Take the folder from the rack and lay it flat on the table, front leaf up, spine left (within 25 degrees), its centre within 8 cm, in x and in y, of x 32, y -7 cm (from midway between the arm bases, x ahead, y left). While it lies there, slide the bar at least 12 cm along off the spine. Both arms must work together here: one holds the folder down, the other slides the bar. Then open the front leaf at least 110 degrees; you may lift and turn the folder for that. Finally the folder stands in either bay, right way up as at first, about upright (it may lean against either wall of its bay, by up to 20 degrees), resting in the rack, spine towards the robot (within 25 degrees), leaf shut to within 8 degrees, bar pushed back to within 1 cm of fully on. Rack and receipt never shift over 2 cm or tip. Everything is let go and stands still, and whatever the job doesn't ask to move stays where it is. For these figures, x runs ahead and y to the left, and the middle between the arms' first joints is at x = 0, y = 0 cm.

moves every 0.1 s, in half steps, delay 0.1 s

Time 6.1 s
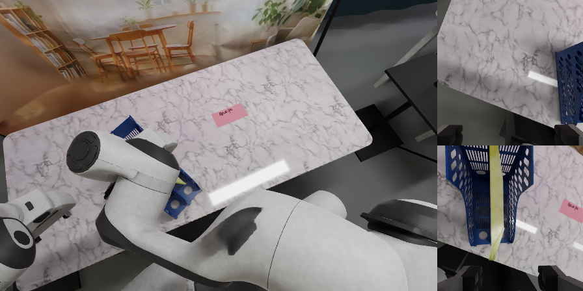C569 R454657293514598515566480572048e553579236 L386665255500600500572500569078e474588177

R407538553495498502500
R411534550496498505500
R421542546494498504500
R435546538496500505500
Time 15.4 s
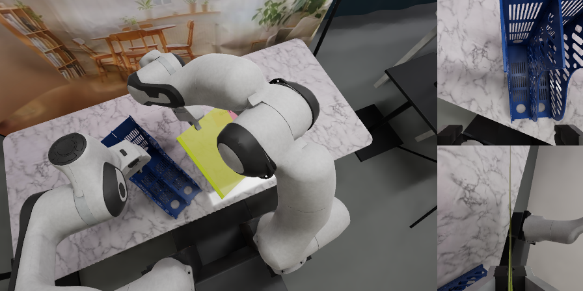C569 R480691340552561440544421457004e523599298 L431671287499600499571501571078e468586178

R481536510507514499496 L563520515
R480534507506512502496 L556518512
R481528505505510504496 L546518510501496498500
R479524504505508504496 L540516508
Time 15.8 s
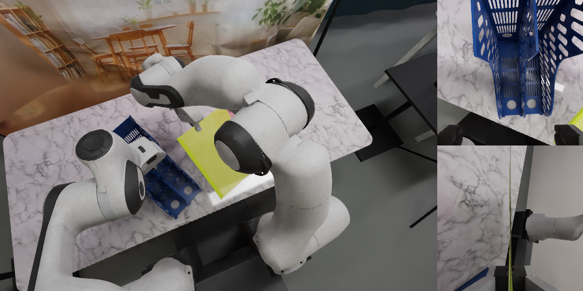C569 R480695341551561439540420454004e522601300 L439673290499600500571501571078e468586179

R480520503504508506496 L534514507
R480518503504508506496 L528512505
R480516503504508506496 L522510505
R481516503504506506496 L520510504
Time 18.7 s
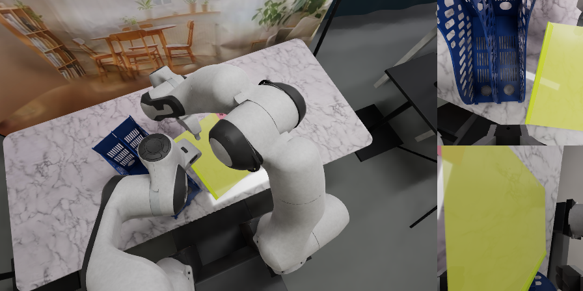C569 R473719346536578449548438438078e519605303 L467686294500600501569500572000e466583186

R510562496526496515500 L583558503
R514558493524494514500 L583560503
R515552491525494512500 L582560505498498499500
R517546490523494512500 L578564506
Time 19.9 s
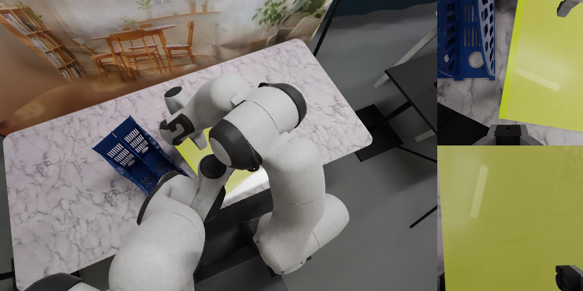C569 R473740346519593470556464425078e519605303 L494716292498600502567500574000e463579221

R513492490505494498500 L529570508496500494500
R513492490505494498500 L522560509496498494500
R513492490505494498500 L516552509
R513490490503494497500 L512544507
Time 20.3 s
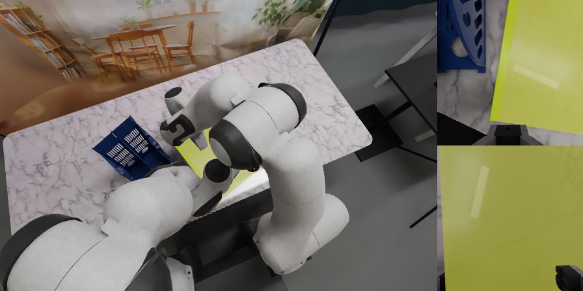C569 R473741346520594471556465425078e519605303 L498726291500600501567499574000e457583239

R510490491 L510536508
R504490495 L507530509
R503494499 L504524510
L503524510
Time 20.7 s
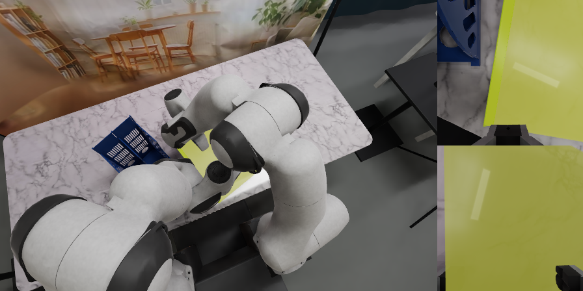C569 R474740345522594473558465426078e520604301 L500730291501600500566499575000e456586246

L501524509
R499504502 L500524511
R499504502 L498520510
R499504502 L497514512
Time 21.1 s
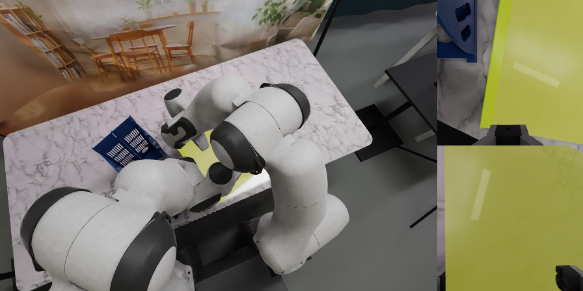C569 R475739345522594473558465426078e520603301 L501733290501600500566499575000e457587249

R499504502 L495510511
R499504502 L495506513
R499504502 L493504512
R497504501 L493504512
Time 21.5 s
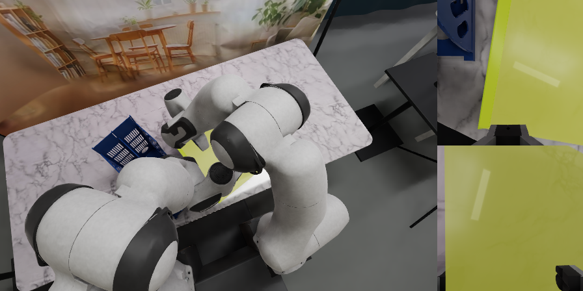C569 R475739345522594473558465426078e520603301 L501734291501600500566500575000e457588251

R497504501 L494504510
R497504501 L495504507
R497504501
R497504501
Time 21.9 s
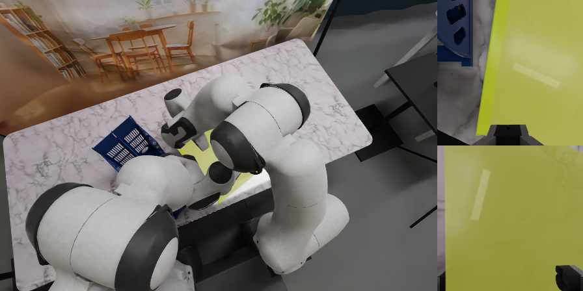C569 R475739345522594473558465426078e520603301 L500734292501600500567499575000e457589251

R497502501
R497502503
R497500503
R497500503
R497500503
hold
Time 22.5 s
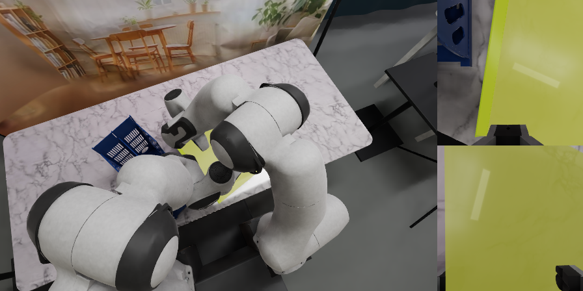C569 R475739345522594473558465426078e520603301 L500735292501600500567499574000e457589252

hold
hold
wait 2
L501508498
L502516496503500499500
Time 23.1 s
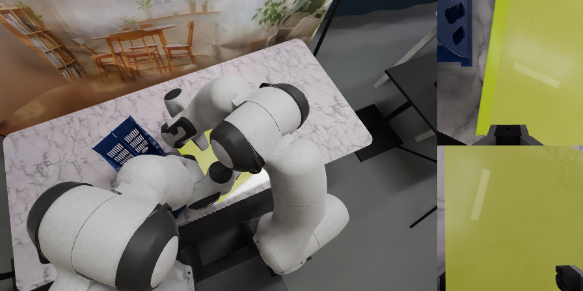C569 R474739345522594473558465426078e520604301 L500735292500600500567500574000e457589252

L504530495503500497500
L509544493505498493500
L513546494503498493500
L512544496500498494500
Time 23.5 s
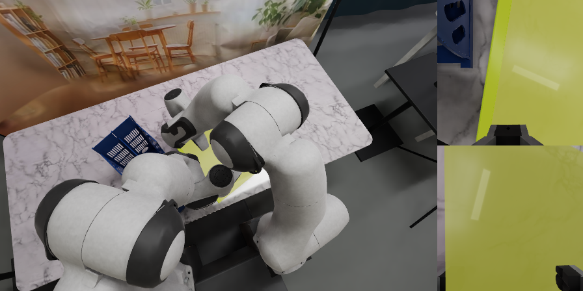C569 R474739345522594473558465426078e520604301 L499738291499600503567498575000e460591254

L513536501499500493500
L512530503499500493500
L509526504500500494500
L509526504500500494500
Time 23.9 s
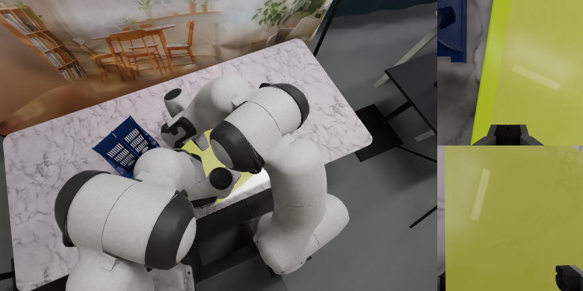C569 R474739345522594473558465426078e520604301 L500743291500600503566498575000e463594258

L510522502500500494500
L511520500500500494500
L511514500500500494500
L511510500
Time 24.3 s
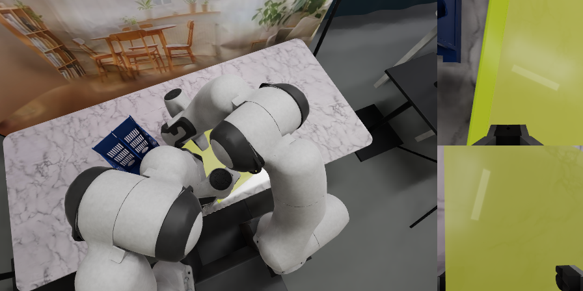C569 R474739345522594473558465426078e520604301 L500745291500600503567498575000e465596260

L511510500
L511510500498500495500
R497498501 L509510499498500495500
R496498505 L509510499498500495500
R487498516 L509510499498500495500
R478498528 L507510499
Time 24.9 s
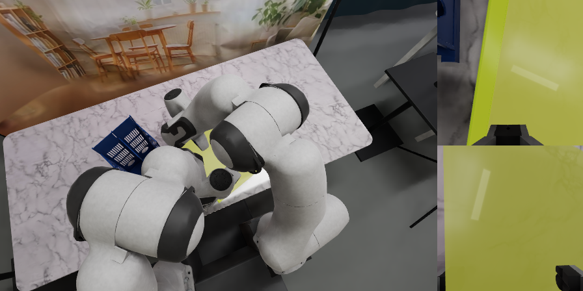C569 R474739345521594473558465426078e520604302 L500745291500600504566497575000e466596260

R471496536 L508510497
R466498540 L508510497
R471498534 L504506500
R476498527 L503504499
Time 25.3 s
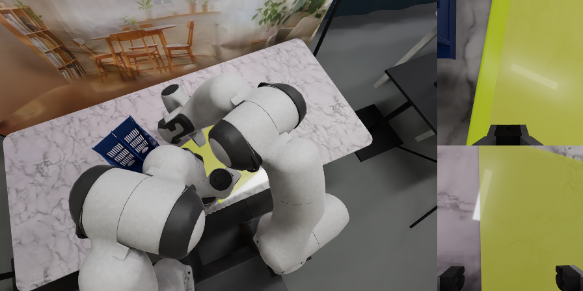C569 R471738350521594473558466426078e519605303 L501746291501600503566497575000e466597260

R485494516 L503498499
R491488507 L500494500
R507482494 L496480498
R522480483 L491464494
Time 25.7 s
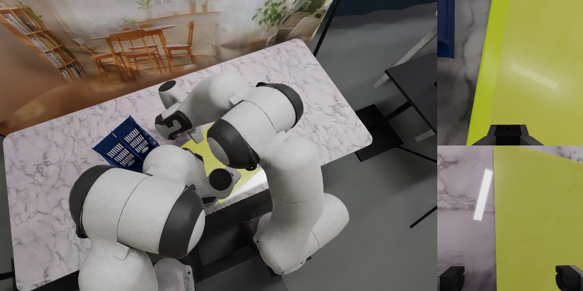C569 R469737353521594473557466425078e519607304 L501746291502600503566497575000e466597261

R548482472494498498500 L473464487
R572480460493498495500 L453464479
R591482457495498496500 L438470471
R601484459 L436474467
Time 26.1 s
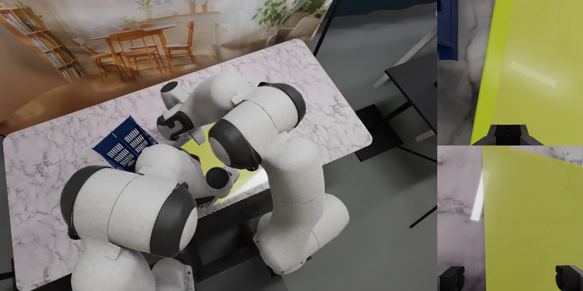C569 R473737350522593471557464426078e520605303 L499745291503600502566496575000e463596261

R599486464 L450482473
R589490471 L465486479
R569492478 L482488486
R550498483 L494492489
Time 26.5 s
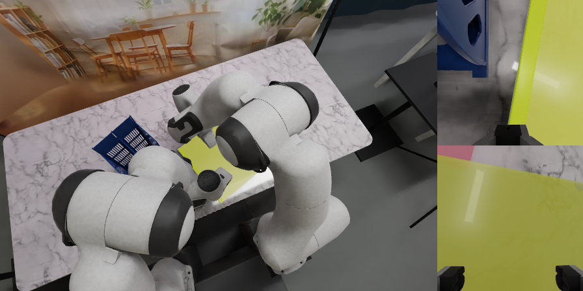C569 R484737346524592469555461427078e523601301 L492745288502600501566498575000e462595260

R538504487503496503500 L497496490
R525508491503494503500 L499502491
R517512494503494503500 L500506494
R512514498503496503500 L500506496
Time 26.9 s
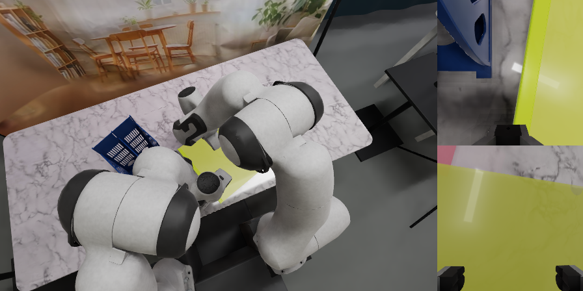C569 R488739345524592469556461427078e525600301 L492745288502600502567497575000e464595259

R509518499 L501508498
R508522501 L501508498
R508526501 L501508498
R510524502 L501506498
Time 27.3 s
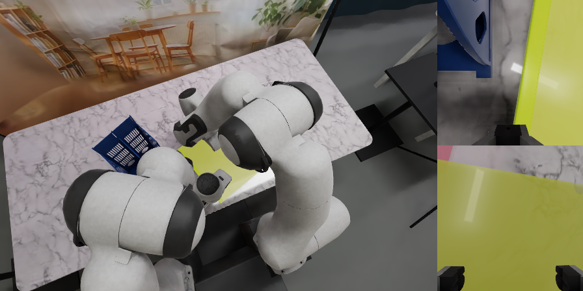C569 R488740344523592469556461427078e524601301 L492746288502600503566496575000e466596259

R510524502 L501506498
R510528502 L501506498
R510528502 L501506498
R510526502 L501506498
R510526502 L499506497
R510526502 L501506498
R510526502 L501506498
R510526502 L501506498
R510526502 L499506497
R510526502 L499506497
R510526502 L502508494
R510526502 L503508493
R510526502 L508508486
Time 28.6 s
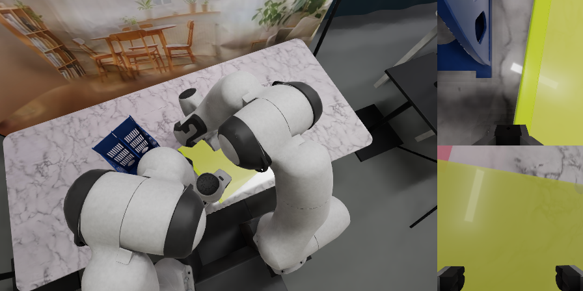C569 R488740344523592469556461427078e524601301 L492746288503600503566496575000e466596259

R510526502 L512510481
R510526502 L519510473
R510526502 L524510467
R510526502 L530510458
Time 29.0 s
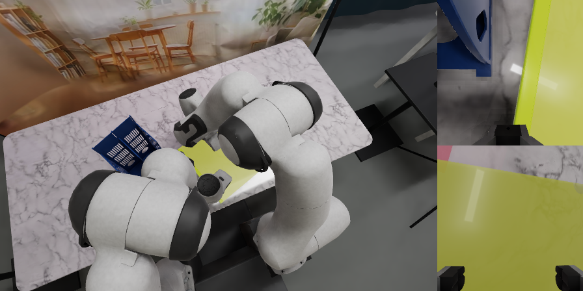C569 R488740344523592469556461427078e524601301 L493746287502600504566495575000e469596259

R508526501 L532512453
R508526501 L532512448
R508526501 L530512443
R508526501 L528512440
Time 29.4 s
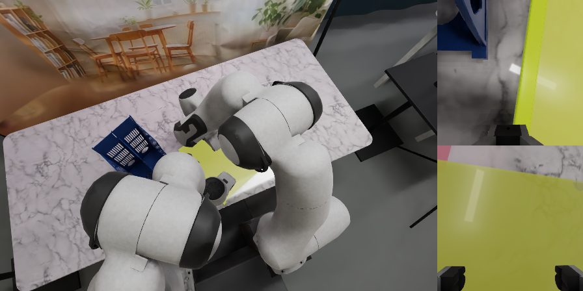C569 R488740345523592469556462427077e524601301 L496746286502600505566495575000e473596257

R508526501 L525512439494500500500
R508526501 L525512439494500500500
R509526499 L523512438493500501500
R509526499 L521512437495500502500
